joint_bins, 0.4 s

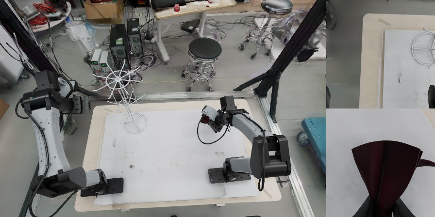R joints 0 73 38 -33 -14 -49, 267 -271 69, 36 24 -90, 76 -64 14, 18. L joints 12 76 98 -84 6 11, 270 351 319, 47 0 -88, 0 -100 0, 98. Camera -171 19 944, 54 -4 -84, -9 -100 -2

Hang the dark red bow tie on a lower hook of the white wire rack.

181 76 108 147 149 146 34 128 128 128 128 128 128 255
